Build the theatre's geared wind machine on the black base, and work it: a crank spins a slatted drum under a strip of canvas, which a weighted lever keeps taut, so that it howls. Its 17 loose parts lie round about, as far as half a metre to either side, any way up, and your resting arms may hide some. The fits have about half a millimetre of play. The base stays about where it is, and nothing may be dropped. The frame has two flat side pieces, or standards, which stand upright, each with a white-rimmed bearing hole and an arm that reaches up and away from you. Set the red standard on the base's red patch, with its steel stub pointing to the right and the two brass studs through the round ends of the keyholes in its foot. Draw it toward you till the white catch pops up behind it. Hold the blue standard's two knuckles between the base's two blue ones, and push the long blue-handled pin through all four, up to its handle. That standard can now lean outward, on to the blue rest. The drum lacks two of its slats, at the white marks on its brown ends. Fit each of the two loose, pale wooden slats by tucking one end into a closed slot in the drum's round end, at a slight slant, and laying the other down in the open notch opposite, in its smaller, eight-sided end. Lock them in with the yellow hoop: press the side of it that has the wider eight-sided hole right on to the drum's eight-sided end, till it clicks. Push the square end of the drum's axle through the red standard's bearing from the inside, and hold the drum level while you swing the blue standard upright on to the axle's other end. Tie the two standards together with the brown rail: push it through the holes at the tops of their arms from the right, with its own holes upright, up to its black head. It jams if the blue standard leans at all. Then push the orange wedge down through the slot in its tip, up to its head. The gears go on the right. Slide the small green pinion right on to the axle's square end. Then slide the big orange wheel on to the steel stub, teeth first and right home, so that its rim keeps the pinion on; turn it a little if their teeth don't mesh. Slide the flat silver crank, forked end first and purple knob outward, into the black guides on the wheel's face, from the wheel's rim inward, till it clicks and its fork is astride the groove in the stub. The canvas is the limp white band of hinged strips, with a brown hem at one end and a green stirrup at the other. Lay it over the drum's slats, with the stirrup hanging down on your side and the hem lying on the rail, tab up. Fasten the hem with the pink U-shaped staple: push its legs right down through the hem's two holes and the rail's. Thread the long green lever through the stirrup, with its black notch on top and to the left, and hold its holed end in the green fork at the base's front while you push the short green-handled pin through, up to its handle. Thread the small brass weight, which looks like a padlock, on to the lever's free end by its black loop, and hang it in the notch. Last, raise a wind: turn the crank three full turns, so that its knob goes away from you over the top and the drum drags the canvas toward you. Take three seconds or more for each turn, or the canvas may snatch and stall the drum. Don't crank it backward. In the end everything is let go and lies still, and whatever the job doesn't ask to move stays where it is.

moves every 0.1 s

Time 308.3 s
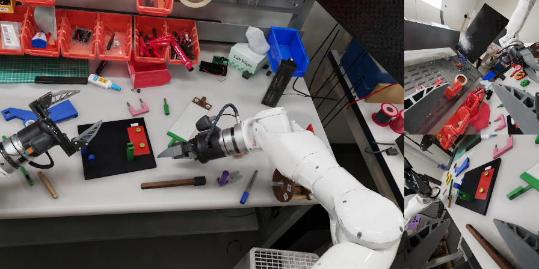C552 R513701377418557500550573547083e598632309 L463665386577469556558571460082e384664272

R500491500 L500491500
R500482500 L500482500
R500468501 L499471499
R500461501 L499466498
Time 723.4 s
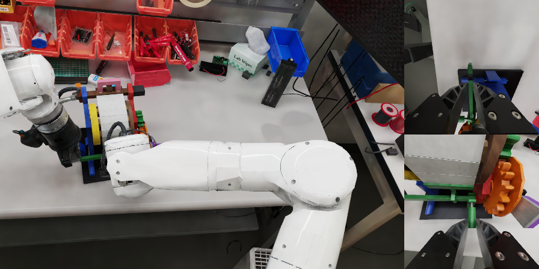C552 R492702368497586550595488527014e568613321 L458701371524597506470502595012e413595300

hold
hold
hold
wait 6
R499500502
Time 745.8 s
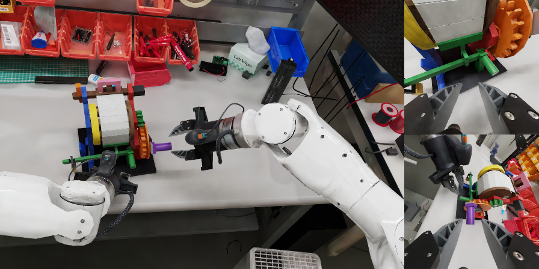C552 R514679376433570522475450583036e608621293 L480708367510572569599500486031e399629306

R501503500
R500502499
R500502499
R500502499
R500502499
hold
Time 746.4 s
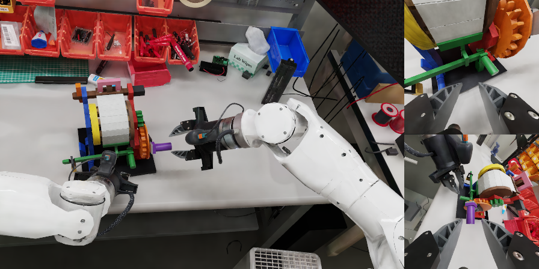C552 R514680376433571522475451583036e608621293 L480708367510572569599500486031e399629306

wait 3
R497503501 L500502503
R494507501 L501505505
R491510502 L502508508
R491510502 L501509508501501499500
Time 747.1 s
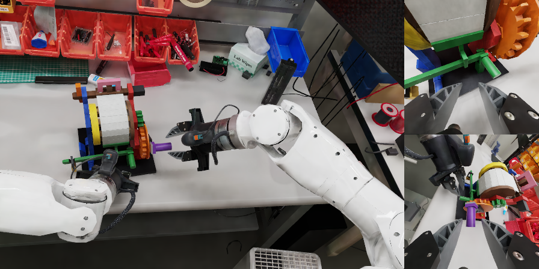C552 R512682376433571522475450583036e607621295 L481710369510571569599499486031e400629307

R492508501 L500507507
R494506502 L499507504
R495506502 L499506504
R495506502 L500506503
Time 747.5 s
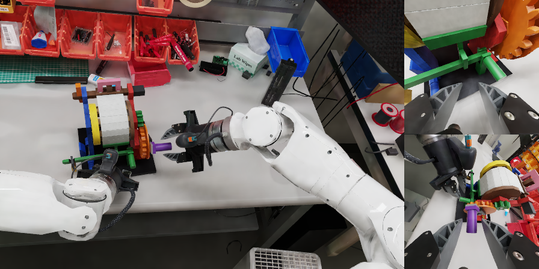C552 R510685377433571521474451583036e606621297 L480712371511571570599499486031e400631308

R496504502 L500504502
R496504502 L501504501
R496504503 L501504500
R497503502 L500503499
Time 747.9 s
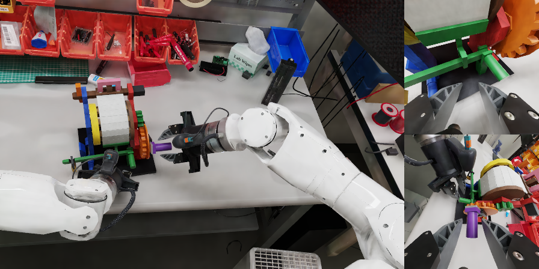C552 R508687377433571521474451583036e605621298 L480713371511571570599499486031e401631308

R499501501
hold
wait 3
L500502500
L500503500
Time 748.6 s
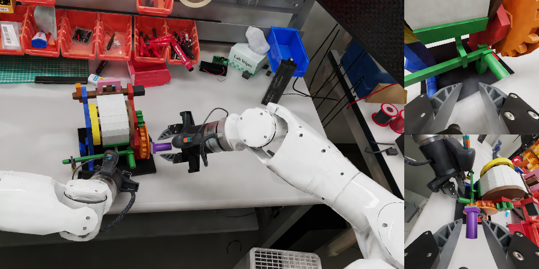C552 R508687377433571521475451583036e605621298 L481714371511571570599499486031e401631308

L500503500
L499504500
L499505499
L499506499
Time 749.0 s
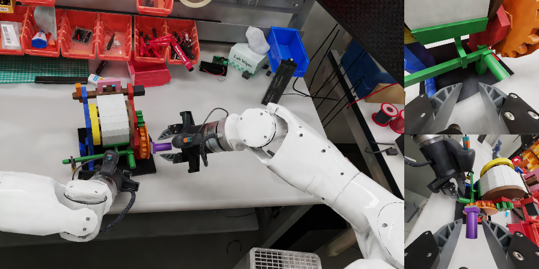C552 R508687377433571522475451583036e605621298 L481714372511570571599498486031e401632308

L499507498
L500500500500500500500
L500500500
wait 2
L500502500
L500504499
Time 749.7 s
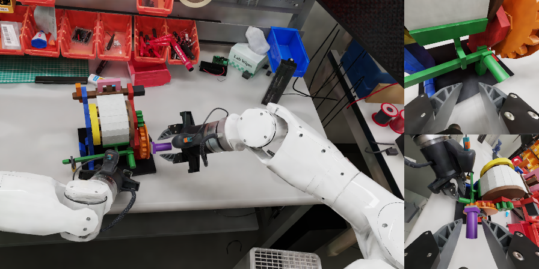C552 R508687377433571522475451583036e605621298 L481714372512570571599498486031e401632308

L500505499
L499507499
L499508498
L498509497
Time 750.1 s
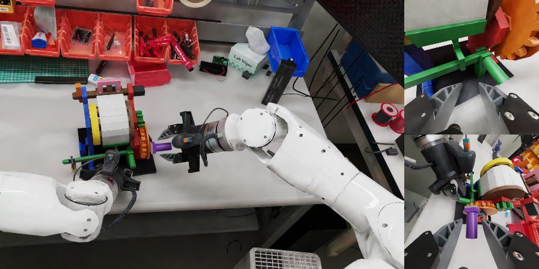C552 R508687377433571522475451583036e605621298 L482714373512568572599498485031e401632309

L498509497
L497509496
L497509496
L497509495
L497509495
L497509495
L497509495
L497509495
R500500500499499500494 L497509495
R500500500499499500494 L497509495
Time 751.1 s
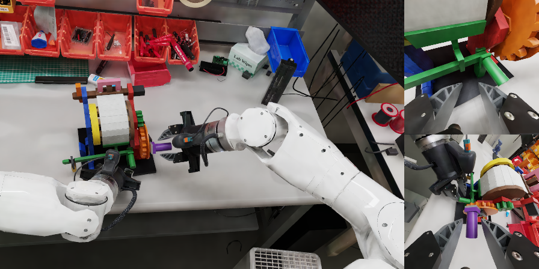C552 R508687377433571521474451583033e604621299 L482714373512568572599498485031e401632309

R500500501500500500489 L497509495
R499500500500500501489 L497509495
R499500500500500501489 L497509495
R500500500500500500489 L497509495
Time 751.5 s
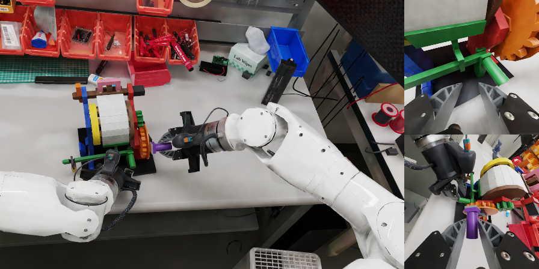C552 R508687377432571521474451583021e604621299 L482714373512568572599498485031e401632309

R500499500500500500489 L497509495
R500499500500500500494 L497509495
R500500500500500500494 L497509495
R500500500500500500494 L497509495
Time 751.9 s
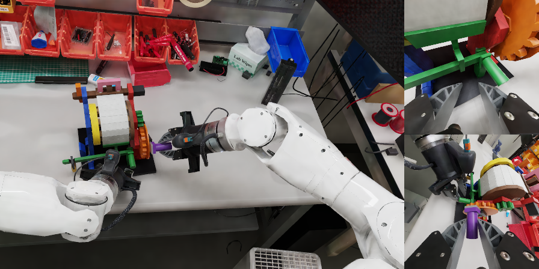C552 R508687377432571521474451583020e604621299 L482714373512568572599498485031e401632309

R500500500500500500504 L497509495
L497509495
L497509495
L497509495
L497509495
L497509495
L497509495
R500498502 L497509495
R500496503 L497509495
R498492507 L497509495
R497490510 L497509495
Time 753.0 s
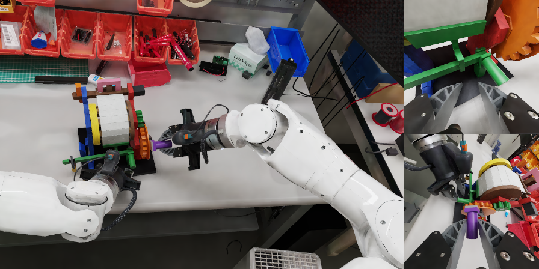C552 R508685379433571520474452584020e603621300 L482714373512568572599498485031e401632309

R496489514 L497509495
R494488518 L497509495
R493489522 L497509495
R492492522 L497509495
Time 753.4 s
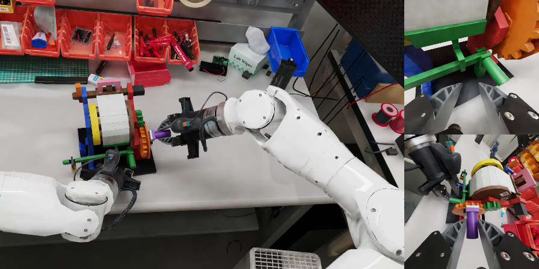C552 R506682385433571520474452584020e599619304 L482714373512568572599498485031e401632309

R492497522 L497509495
R493500521 L497509495
R493504520 L497509495
R493507519 L497509495
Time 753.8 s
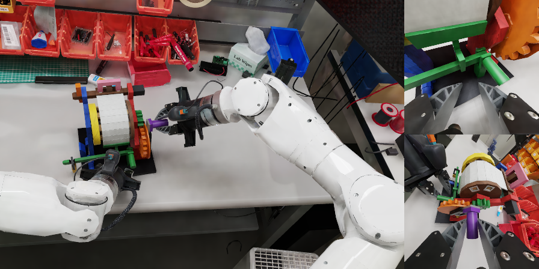C552 R504682393432571521474451583020e594619309 L482714373512568572599498485031e401632309

R493511518 L497509495
R494514517 L497509495
R495517514 L497509495
R495519512 L497509495
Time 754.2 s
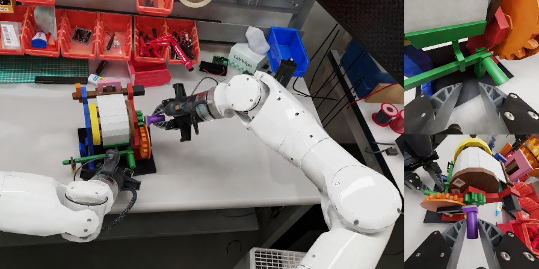C552 R502686399432570521475451583020e589621314 L482714373512568572599498485031e401632309

R496521509 L497509495
R497524507 L497509495
R499525504 L497509495
R500526501 L497509495
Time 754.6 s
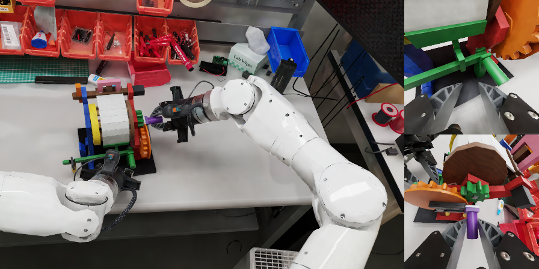C552 R500693402432570522475450583020e587624316 L482714373512568572599498485031e401632309

R501528497 L497509495
R502527494 L497509495
R504526490 L497509495
R505527486 L497509495
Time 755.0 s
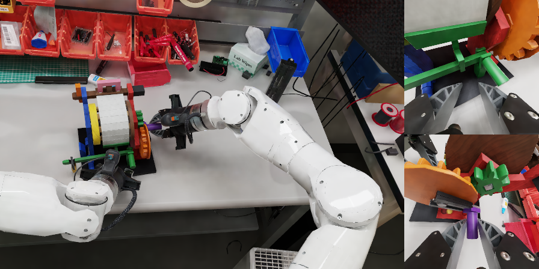C552 R501700401432569523476449583020e588627316 L482714373512568572599498485031e401632309

R506525482 L497509495
R506524480 L497509495
R507523476498498498500 L497509495
R506518475 L497509495
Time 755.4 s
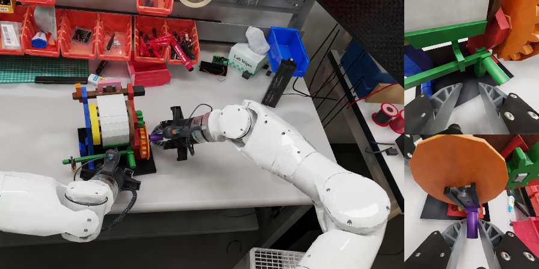C552 R503706396432570523476449583020e592628314 L482714373512568572599498485031e401632309

R506514474 L497509495
R506509475 L497509495
R506504476 L497509495
R506501477 L497509495
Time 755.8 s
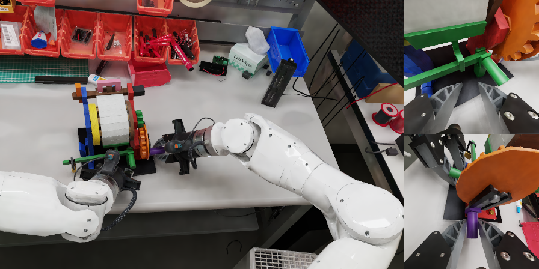C552 R505709387433571522474450583020e597628309 L482714373512568572599498485031e401632309

R506496478 L497509495
R506494479 L497509495
R505490481 L497509495
R505488483 L497509495
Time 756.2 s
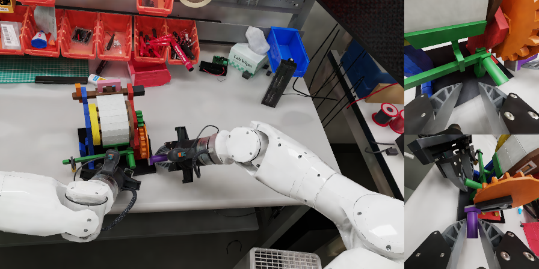C552 R507706380433571521474451583020e602627304 L482714373512568572599498485031e401632309

R504485485 L497509495
R504483487 L497509495
R503481490 L497509495
R503480493 L497509495
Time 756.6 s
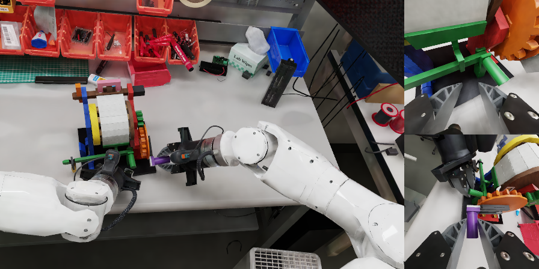C552 R509700375433571521474451583020e605625299 L482714373512568572599498485031e401632309

R502479496 L497509495
R501478498 L497509495
R499478502 L497509495
R499478505 L497509495
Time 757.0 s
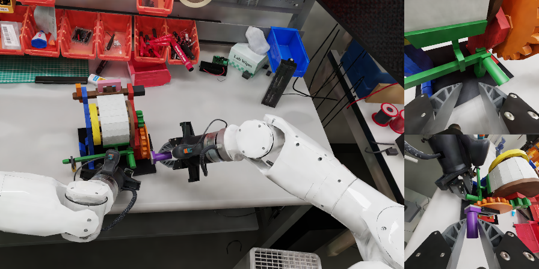C552 R509693375433571520474451583020e606623298 L482714373512568572599498485031e401632309

R497477509 L497509495
R497479512 L497509495
R495479516 L497509495
R494478520 L497509495
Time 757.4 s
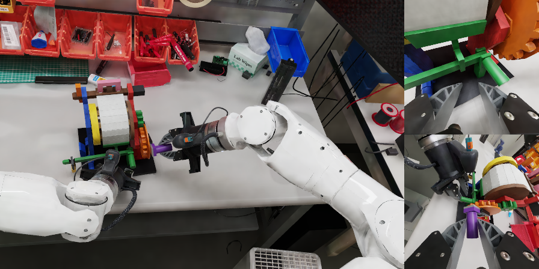C552 R508687378433572519473453584020e603621300 L482714373512568572599498485031e401632309

R493480522 L497509495
R493485523 L497509495
R493490523 L497509495
R493494523 L497509495
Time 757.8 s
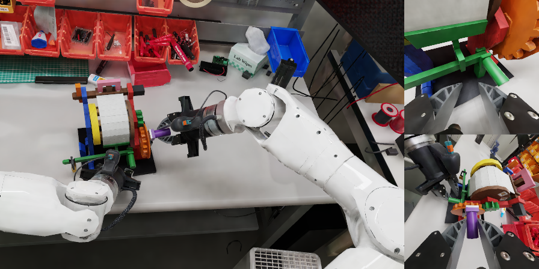C552 R506682385433571520473451583020e599619304 L482714373512568572599498485031e401632309

R493499522 L497509495
R493502521 L497509495
R493506520 L497509495
R493509519 L497509495
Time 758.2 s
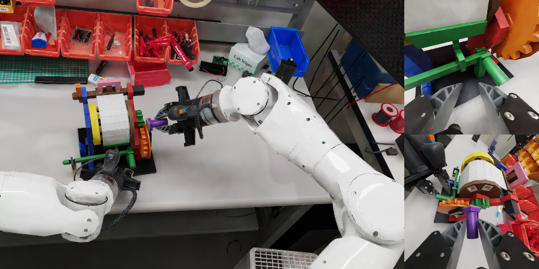C552 R503682393432571521474451583020e593619310 L482714373512568572599498485031e401632309

R494512518 L497509495
R494515516 L497509495
R495518514 L497509495
R496520512 L497509495
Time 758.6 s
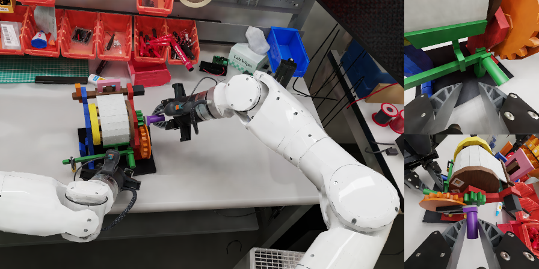C552 R501687399432570521474450583020e589621314 L482714373512568572599498485031e401632309

R497522508 L497509495
R498524506 L497509495
R499525503 L497509495
R500527500 L497509495
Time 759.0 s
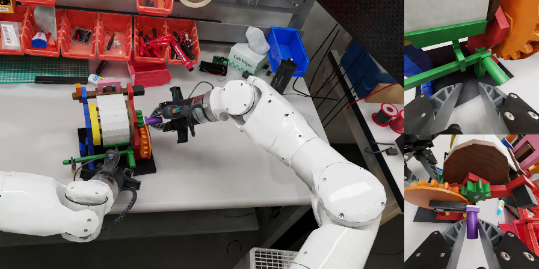C552 R500693402432570522475450583020e587624316 L482714373512568572599498485031e401632309

R502528496 L497509495
R503527493 L497509495
R504527489 L497509495
R505527485 L497509495
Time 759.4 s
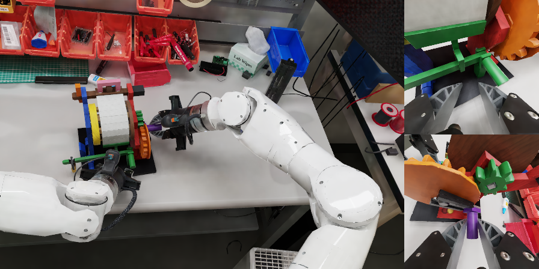C552 R501700401432569523475449582020e588627316 L482714373512568572599498485031e401632309

R506523483 L497509495
R505520482 L497509495
R505519482 L497509495
R502512488 L497509495
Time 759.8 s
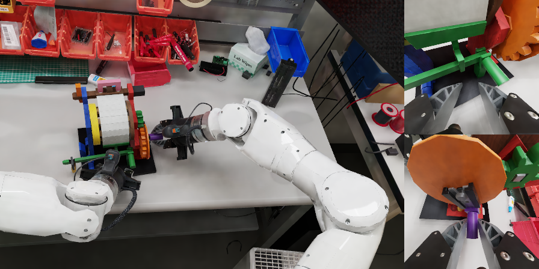C552 R502705397432570523475449582020e590628314 L482714373512568572599498485031e401632309

R501509489 L497509495
R502509488 L497509495
R502508488 L497509495
R502506489 L497509495
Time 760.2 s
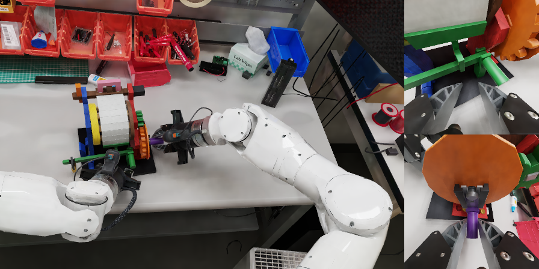C552 R503707395432570523475449583020e592628313 L482714373512568572599498485031e401632309

R502505489 L497509495
R502505488 L497509495
R501503491 L497509495
R500502494 L497509495
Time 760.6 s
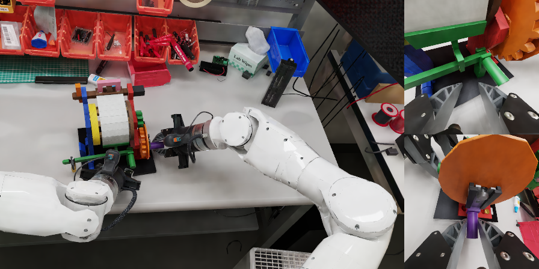C552 R504708392433571522475450583020e593628312 L482714373512568572599498485031e401632309

R499501497 L497509495
R499501498 L497509495
R499501498 L497509495
R499501498 L497509495
R499501498 L497509495
R499501498 L497509495
R499501498 L497509495
R499500498 L497509495
L497509495
L497509495
L497509495
L497509495
R500502496 L497509495
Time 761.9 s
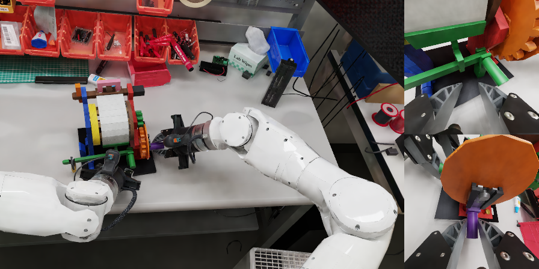C552 R504708392433571521474450583020e594628312 L482714373512568572599498485031e401632309

R500503493 L497509495
R501503490 L497509495
R503502488 L497509495
R505501483 L497509495
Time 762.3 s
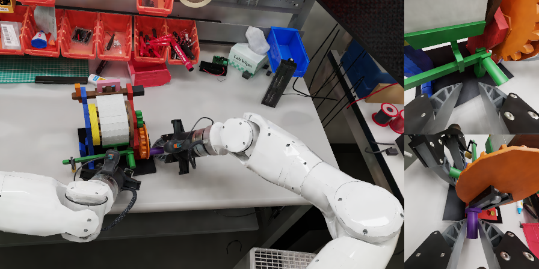C552 R505709387433571521474451583020e596628310 L482714373512568572599498485031e401632309

R506498482 L497509495
R506494482 L497509495
R506492482 L497509495
R506489485 L497509495
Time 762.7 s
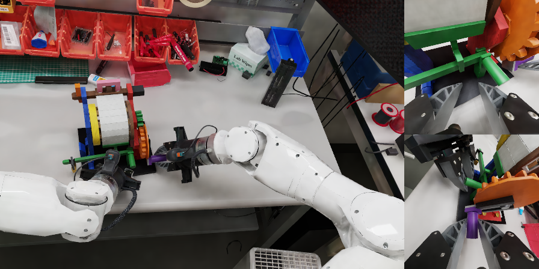C552 R507707380433571521474451583020e601627305 L482714373512568572599498485031e401632309

R506487486 L497509495
R505484488 L497509495
R505483490 L497509495
R503481492 L497509495
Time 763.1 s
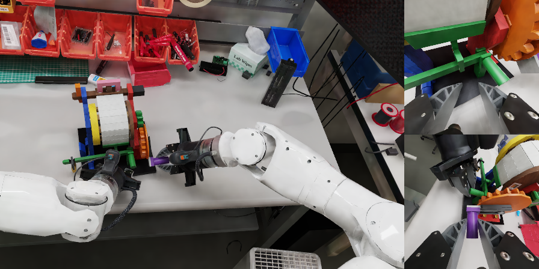C552 R508701376433571521473450583020e605625300 L482714373512568572599498485030e401632309

R503480495 L497509495
R502479498 L497509495
R501478500 L497509495
R500478504 L497509495
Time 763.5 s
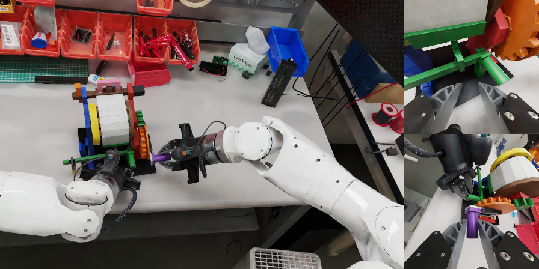C552 R509694374433571520473451583020e606623298 L482714373512568572599498485030e401632309

R499477507 L497509495
R498477511 L497509495
R497478515 L497509495
R496478519 L497509495
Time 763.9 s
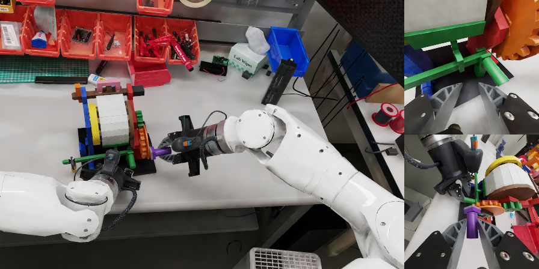C552 R508689376433572518472453584020e604621299 L482714373512568572599498485030e401632309

R494477523502502502500 L497509495
R493477527503503502500 L497509495
R493483528503502502500 L497509495
R493488527502502501500 L497509495
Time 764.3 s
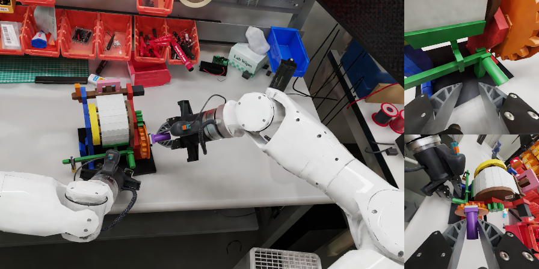C552 R506683383433571519473452583019e600619303 L482714373512568572599498485030e401632309

R493493526 L497509495
R493499525 L497509495
R494503524 L497509495
R494507522 L497509495
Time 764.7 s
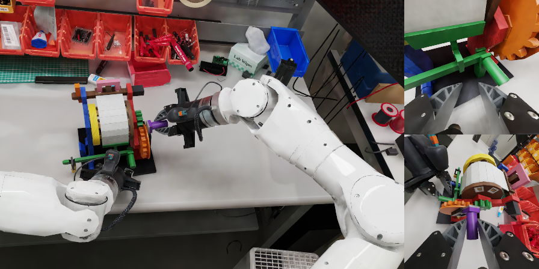C552 R503682391433571521474451583019e594619309 L482714373512568572599498485030e401632309

R494509520 L497509495
R495513519 L497509495
R495516517 L497509495
R496519515 L497509495
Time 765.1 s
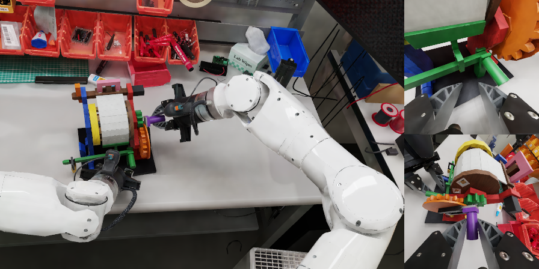C552 R501686398432571521474450583019e589621313 L482714373512568572599498485030e401632309

R496521512 L497509495
R498523508 L497509495
R499525505 L497509495
R500526501 L497509495
